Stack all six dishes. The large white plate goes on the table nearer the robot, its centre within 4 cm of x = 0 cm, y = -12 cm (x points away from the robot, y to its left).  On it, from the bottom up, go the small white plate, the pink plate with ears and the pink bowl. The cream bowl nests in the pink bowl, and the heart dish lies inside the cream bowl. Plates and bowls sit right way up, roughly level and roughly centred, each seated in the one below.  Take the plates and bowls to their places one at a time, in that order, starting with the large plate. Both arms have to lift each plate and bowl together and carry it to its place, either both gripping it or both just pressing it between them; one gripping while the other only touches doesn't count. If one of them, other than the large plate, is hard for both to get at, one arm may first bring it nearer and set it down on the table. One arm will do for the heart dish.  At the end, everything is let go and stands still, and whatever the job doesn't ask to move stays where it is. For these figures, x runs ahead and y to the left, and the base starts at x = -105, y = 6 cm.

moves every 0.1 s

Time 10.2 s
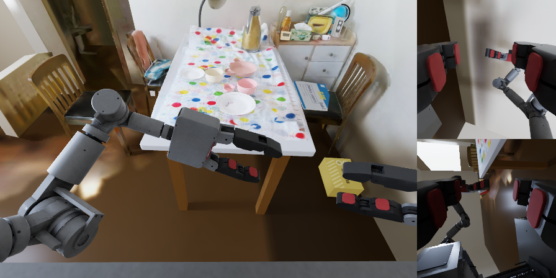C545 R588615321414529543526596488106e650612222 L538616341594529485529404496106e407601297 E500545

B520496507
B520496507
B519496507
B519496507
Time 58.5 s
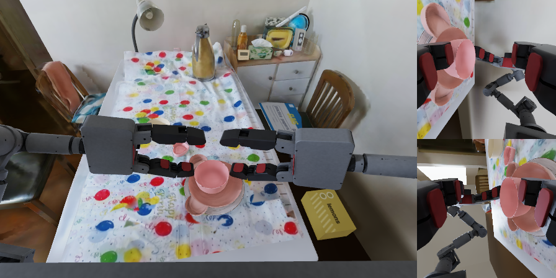C546 R515613343408525531524597493106e624629256 L488615346596525513525403502106e370621274 E500545

R499509499 L501509500
R499507499 L501507500
R499505499 L501506499
R501504500 L499504499
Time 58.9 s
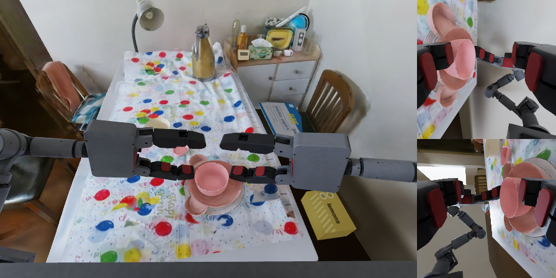C546 R515616343408525531524597493106e624630254 L488618346596525513525403502106e370622273 E500545

R503504499 L497503500
R504503499 L496503500
R505502499 L495503500
R507501499 L493502500
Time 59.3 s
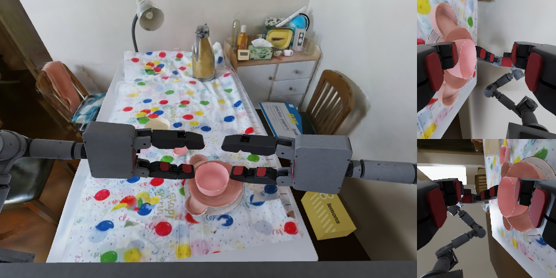C546 R516617343408525530523597492106e624630253 L487618345596524512524403502106e370622272 E500545

R509501499 L491501500
R505501500 L494500500
hold
hold
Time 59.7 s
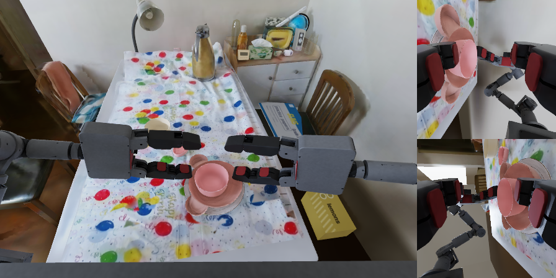C546 R518618343408525531523597492106e625630253 L485619345596524512524403502106e369622272 E500545

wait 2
R498494502 L499495502
R497489503 L497489504500499500500
R489484513500501500500 L488484514499497500500
R481480522500503500500 L480480523500495500500
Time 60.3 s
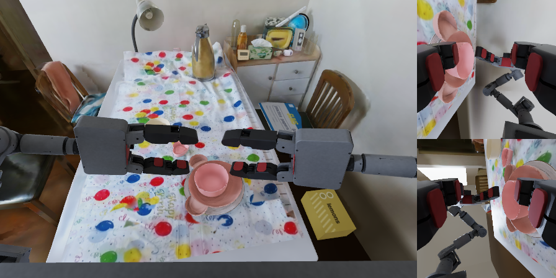C546 R515613346408525531523597491106e623628258 L482614349596525515524403503106e367620274 E500545

R473484533501504500500 L470484534500493500500
R467491541501505500500 L464491542500492500500
R462494544500505500500 L461496546500492500500
R462499546500505500500 L459500547500491500500
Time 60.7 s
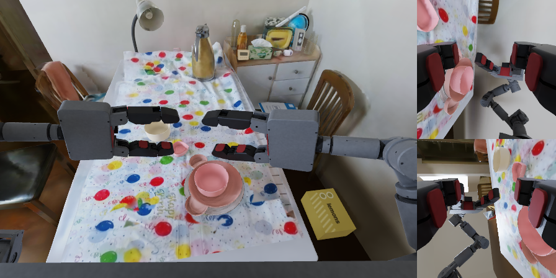C546 R501610363411525538523597490106e613626269 L467611367593525526524403507106e363614278 E500545

R461501546501505500500 L459501548500491500500
R462501546501506500500 L459502547500491500500
R461501545500505500500 L459503547500491500500
R460501545500505500500 L459502547500491500500
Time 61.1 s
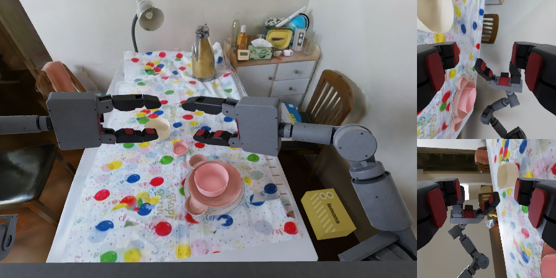C546 R484611383414525545522597488106e599621279 L449613387589525538523403510106e360608282 E500545

R461501545500505500500 L459501547500491500500
R461502545500505501500 L459501547501491500500
R463501541500505501500 L463502544500492500500
R466499537501505500500e484475522 L466503540500492500500
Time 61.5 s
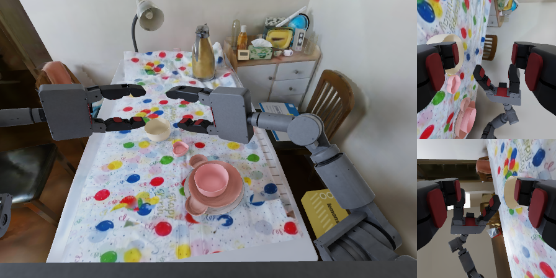C546 R468612402418524551520597487106e587614287 L432614407584525549521403513106e358601288 E500545

R477501526501503499500e496479519 L476501528500494500500
R484498516 L485499517500497500500
R493499508 L492500508
R499500502 L498498502
